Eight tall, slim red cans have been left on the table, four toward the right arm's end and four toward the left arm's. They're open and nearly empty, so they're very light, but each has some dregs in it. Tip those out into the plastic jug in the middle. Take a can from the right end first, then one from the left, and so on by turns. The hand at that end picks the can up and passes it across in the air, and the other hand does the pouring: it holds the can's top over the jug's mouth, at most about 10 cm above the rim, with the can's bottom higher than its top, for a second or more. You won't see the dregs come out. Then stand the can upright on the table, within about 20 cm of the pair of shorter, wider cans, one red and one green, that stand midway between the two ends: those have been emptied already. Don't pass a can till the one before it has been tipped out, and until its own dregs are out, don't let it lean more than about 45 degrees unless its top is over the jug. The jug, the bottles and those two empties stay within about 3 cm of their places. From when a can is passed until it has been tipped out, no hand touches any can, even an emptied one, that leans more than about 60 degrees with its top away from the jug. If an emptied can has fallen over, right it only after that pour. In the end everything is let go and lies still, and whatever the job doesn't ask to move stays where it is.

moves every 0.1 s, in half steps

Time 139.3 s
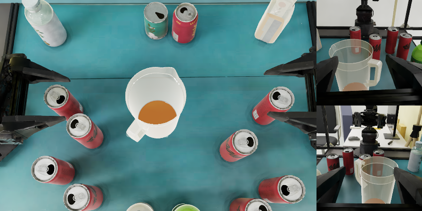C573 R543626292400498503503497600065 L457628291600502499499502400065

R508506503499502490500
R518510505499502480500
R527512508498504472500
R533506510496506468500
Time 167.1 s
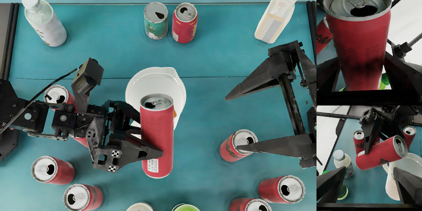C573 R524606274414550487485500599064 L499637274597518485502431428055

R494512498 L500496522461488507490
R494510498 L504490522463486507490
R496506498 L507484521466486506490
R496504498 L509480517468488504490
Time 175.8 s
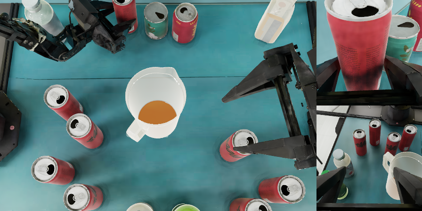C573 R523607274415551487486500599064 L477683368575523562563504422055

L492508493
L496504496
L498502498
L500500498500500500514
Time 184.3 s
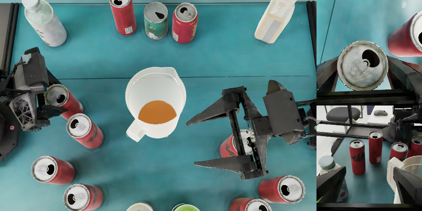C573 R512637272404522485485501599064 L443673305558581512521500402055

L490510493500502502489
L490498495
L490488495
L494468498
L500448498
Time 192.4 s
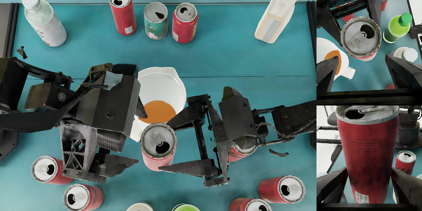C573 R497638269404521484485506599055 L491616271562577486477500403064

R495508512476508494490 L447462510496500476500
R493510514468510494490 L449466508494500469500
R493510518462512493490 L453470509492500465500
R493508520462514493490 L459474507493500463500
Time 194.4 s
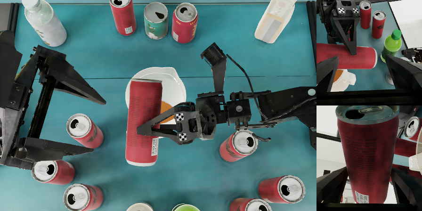C573 R491635277403522491519593531055 L477605273585550481478501403064

R493494514442514496490
R495496510410522491490
R498498506396524490490
R498498502394524490490
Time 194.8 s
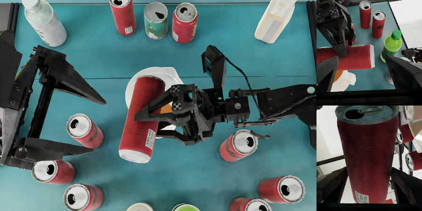C573 R490633278403522491524593473055 L477605273585550481478501403064

R498498502436514495490
R500498502476506498490
R498498500
R498498502
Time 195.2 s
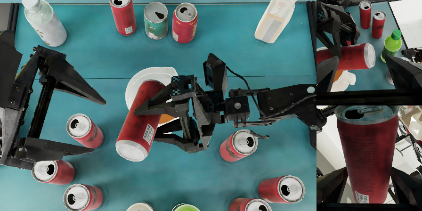C573 R490632278403522491523585453055 L477605273585550481478501403064

hold
hold
hold
hold
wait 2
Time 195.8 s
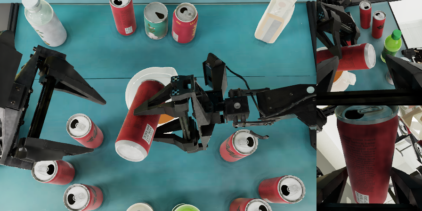C573 R489632278403522491523586454055 L477605273585550481478502403064

hold
hold
R502502500540490503490
R502502500580482506490
R500500502608478508490
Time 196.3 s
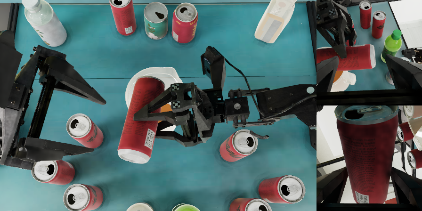C573 R490633278403522491523596487055 L477605273585550481478502403064

R500500504616476510490
R500500502618476509490
R500500502620474509490
R508474535588488504490
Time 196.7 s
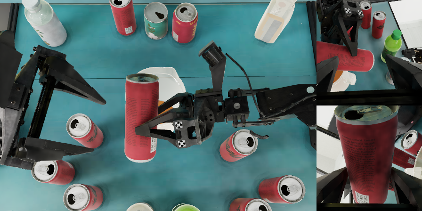C573 R490635278403523493515583554055 L477605273585550481478502403064

R517448567556504504490
R522440590538514503490
R523442592532514504490
R521460576524512502490
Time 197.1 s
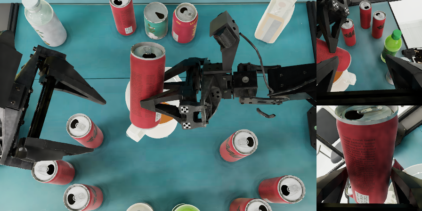C573 R493630293403524504518560578055 L477605273585550481478502403064

R523470576528512502490
R524476578530512500490
R521482570524512500490
R523494574524512498490
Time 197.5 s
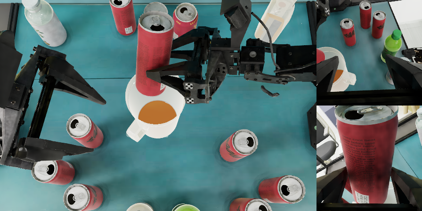C573 R495627306404523515524544587055 L477605273585550481478502403064

R525504576526512496490
R525510570524512496490
R527522570525512494490
R527532568523512494490
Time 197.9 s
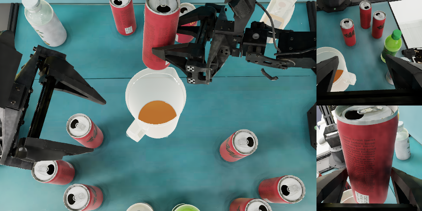C573 R498628319406522525530527592055 L477605273585550481478502403064

R525538568523512492490
R521556566519512489490
R520572560517510489490
R520578558515510489490
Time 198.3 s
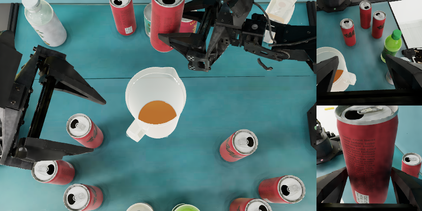C573 R501636330408522533536511592055 L477605273585550481478502403064

R517562541511508491490
R516566531507506492490
R514578525504506494490
R514592527505506492490
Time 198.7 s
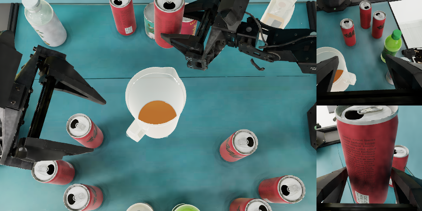C573 R502646336410523538539502592055 L477605273585550481478502403064

R513570521502506494490
R513574513
R512580507
R512596505
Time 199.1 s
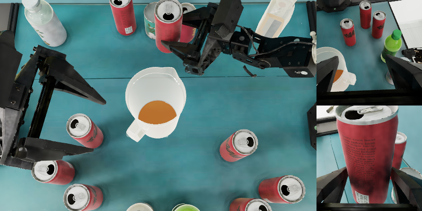C573 R503658338411523539540500592055 L477605273585550481478502403064

R512574505
R512572501
R512580501
R512590499
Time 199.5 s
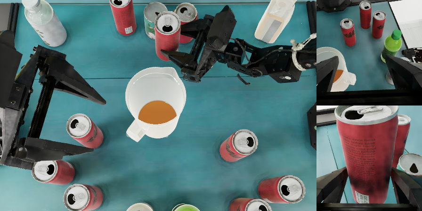C573 R502670339411523539540500592055 L477605273585550481478502403064

R514574499
R514564499
R514556499
R514552499
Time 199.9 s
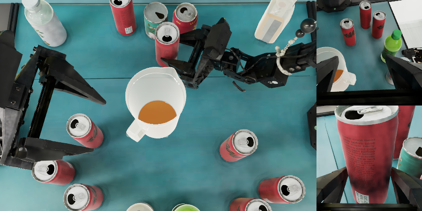C573 R502679339411523539540500592055 L477605273585550481478502403064

R514544499
R514536499
R514530499
R512526499
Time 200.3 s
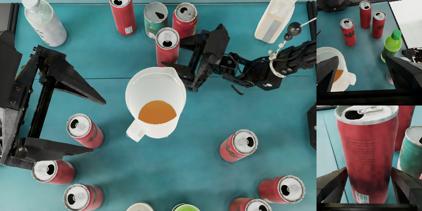C573 R503686339411524539540500592055 L477605273585550481478502403064

R512524499
R512524499
R510522501
R510516501
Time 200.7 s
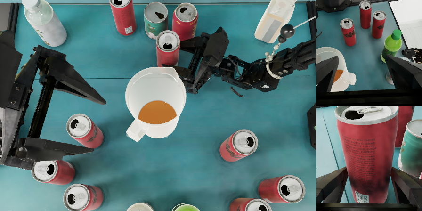C573 R503688338411524539540500592055 L477605273585550481478502403064

R510512501
R510512501
R510512501
R512512499
R512512499
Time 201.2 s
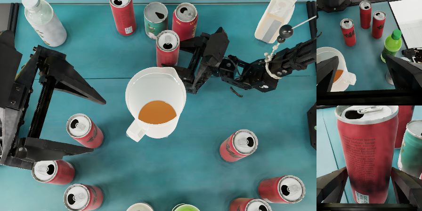C573 R503688339411523539540500592055 L477605273585550481478502403064

R512512499
R510512499
R508510499
R508508499498500498514
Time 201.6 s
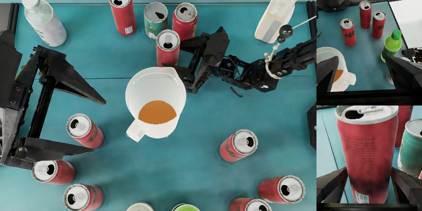C573 R503688339411523540541501591056 L477605273585550481478502403064

R506508498500500498510
R506506498500500498507
R498492500
R496488502
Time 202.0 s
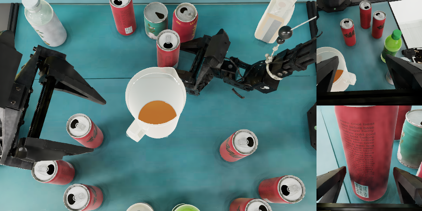C573 R505691338412526540541501591064 L477605273585550481478502403064

R496488502
R496490502
R496490502
R496492502
R496492502
R496492502
R498492502
R498492502
R496494500
R498496500
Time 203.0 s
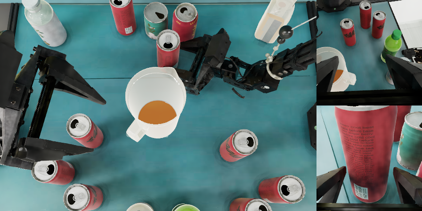C573 R505690339412525540541501591064 L477605273585550481478502403064

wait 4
R519482493496500494500
R539468483495500490500
R558458472493498483500
R563460464491498479500
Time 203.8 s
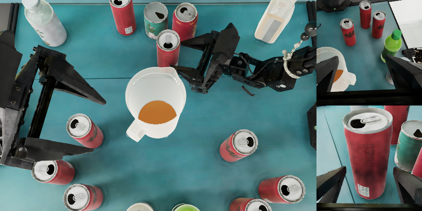C573 R510682336413529539541501591064 L477605273585550481478502403064

R561464462491498479500
R555468454491494479500
R548468443491492479500
R543466435492488477500
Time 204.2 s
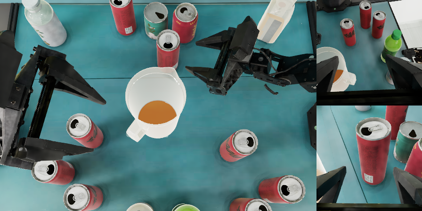C573 R518672330415538536539500592064 L477605273585550481478502403064

R543466433492488477500
R543468437492488477500
R543470439492488477500
R543472439492486475500
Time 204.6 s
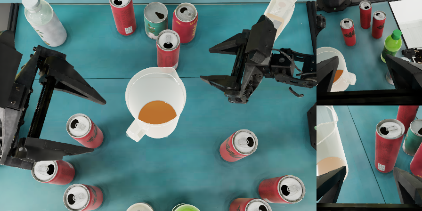C573 R525663321417546530534500594064 L477605273585550481478502403064

R541470439492486475500
R536466440494486477500
R535466436494484477500
R539474433494482475500
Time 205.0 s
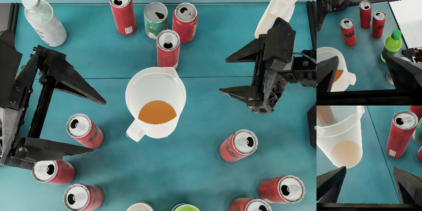C573 R534654310421558520525500597064 L477605273585550481478502403064

R537478431494480475500
R539490429496478474500 L510524499499498492500
R541504427496476474500 L520550497497498484500
R537510434498478476500 L520556495497500482500
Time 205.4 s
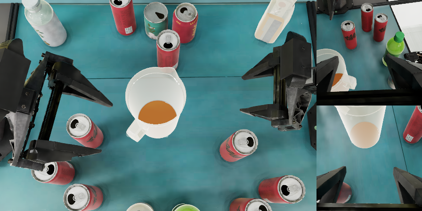C573 R542651298427568510513499599064 L479610273588545482479502402064

R533522438498478476500 L523562494497500480500
R532532440500478476500 L525568494496500478500
R530534442500478478500 L525570494496502478500
R523532458499484482500 L516550495497502484500
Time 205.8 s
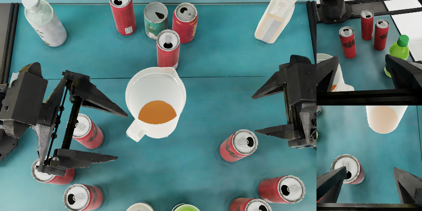C573 R548653289433574501500499600064 L483622272592533481479503402064

R520536467499488482500 L514540497497500488500
R520540471501488482500 L512538499497498488500
R520540471501488484500 L512538499499500490500
R518538473501490484500 L510530499499500490500
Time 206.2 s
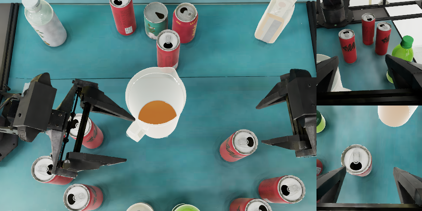C573 R551655285437577497493499600064 L486628272595526481480503402064

R516534479501492486500 L508524497499500492500
R513534483501492486500 L504520498500500494500
R513532485501494486500 L504518498500500494500
R511532485501494486500 L504516496
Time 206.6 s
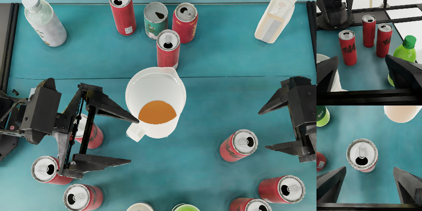C573 R552657282439579495490499599064 L487631272596523482481503402064

R511532483501492486500 L504516496498502494500
R511532485501494486500 L502516496
R509530489501496488500 L500510498
R507528492503496488500 L500506502
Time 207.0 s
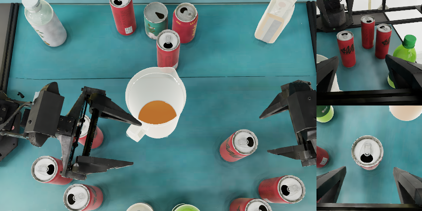C573 R553658281440580493487499599064 L488633272596520481480503402064

R504524494501498490500
R504524494501498490500
R504524496501498490500
R504522496503498490500 L498502502
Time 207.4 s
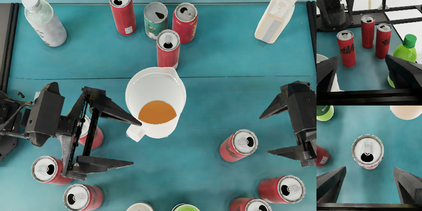C573 R553659281441581493487499599064 L488634272596520481480503402064

R504520496501498492500
R502512496500500494500
R502508498
hold
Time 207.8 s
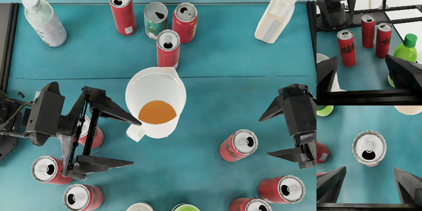C573 R554661280444582493486499599064 L488634272596521481480503402064

hold
hold
hold
R492520499
R482540497
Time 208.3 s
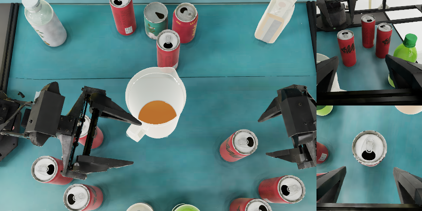C573 R553663280444583493487499599064 L488634272596521481480503402064

R474552496
R470552494
R470546494
R472538494
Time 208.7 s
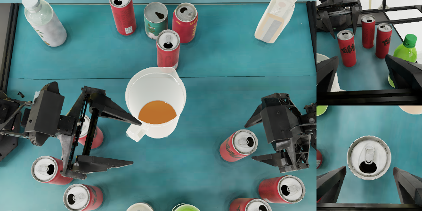C573 R548672279444583493487499599064 L488634272596520481480503402064

R476530496
R480524497
R486516499
R490512499
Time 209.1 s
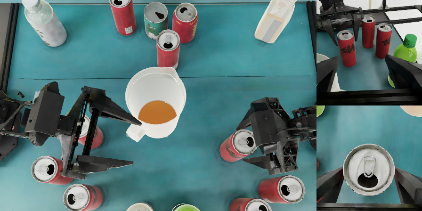C573 R545676279444583493487499599064 L488634272596520481480503402064

R494504500500498502479
R498500502500498502479
R500500502500500500487
R498498504500502500488
